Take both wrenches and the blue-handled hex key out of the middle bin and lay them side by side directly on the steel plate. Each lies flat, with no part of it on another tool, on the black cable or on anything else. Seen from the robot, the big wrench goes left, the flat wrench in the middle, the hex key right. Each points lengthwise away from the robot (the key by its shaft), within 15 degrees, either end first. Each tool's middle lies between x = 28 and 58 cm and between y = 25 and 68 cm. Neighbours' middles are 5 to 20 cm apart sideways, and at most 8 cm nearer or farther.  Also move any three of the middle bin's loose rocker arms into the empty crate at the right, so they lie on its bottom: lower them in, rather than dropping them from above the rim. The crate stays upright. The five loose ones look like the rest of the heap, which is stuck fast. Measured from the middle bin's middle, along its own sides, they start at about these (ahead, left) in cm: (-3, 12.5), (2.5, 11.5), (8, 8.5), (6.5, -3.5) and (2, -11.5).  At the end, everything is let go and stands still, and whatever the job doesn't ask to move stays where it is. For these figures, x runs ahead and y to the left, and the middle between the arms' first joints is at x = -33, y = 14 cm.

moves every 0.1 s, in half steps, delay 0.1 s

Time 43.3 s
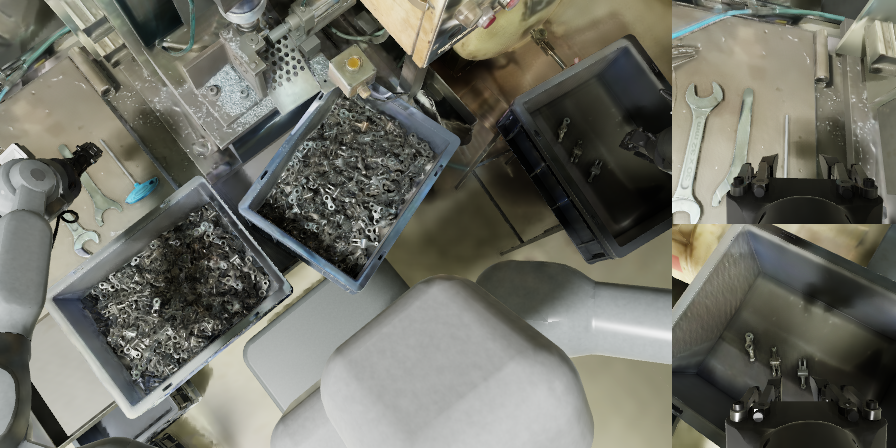C579 R652771343509595530588506452034e637644247 L377771340489587548573474563049e398675223

hold
hold
hold
hold
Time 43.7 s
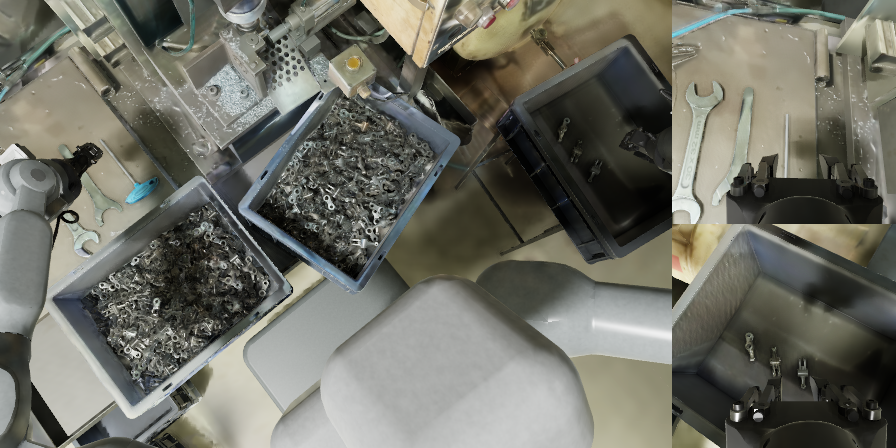C579 R652771343509595530588506452034e637644247 L377772340489587548573474563049e398675223

hold
hold
hold
hold
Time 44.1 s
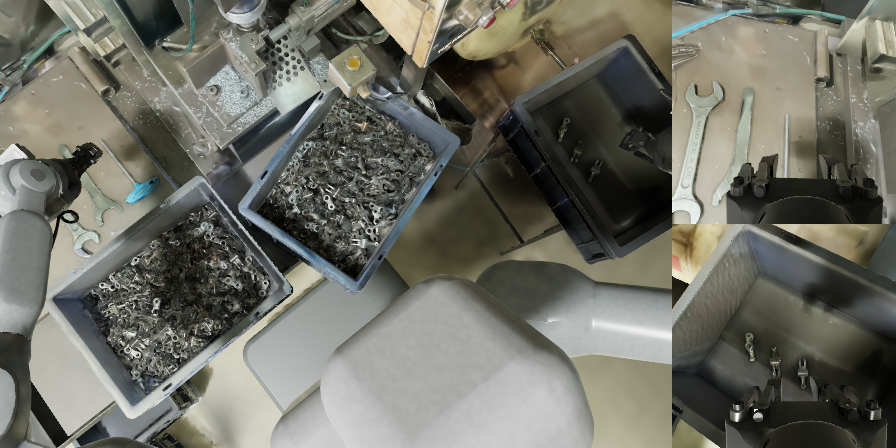C579 R652771343509595530588506452034e637644247 L377772340489587548573474563049e398675223

hold
hold
hold
hold
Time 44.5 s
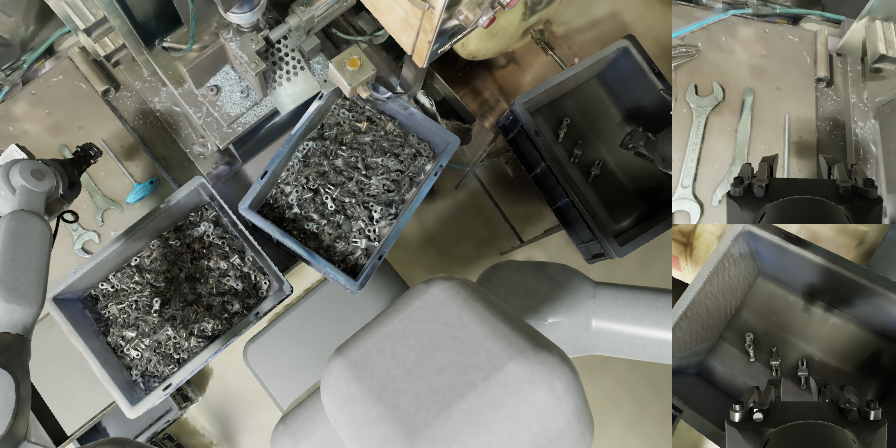C579 R652771343509595530588506452034e637644247 L377772340489587548573474563049e398675223

done
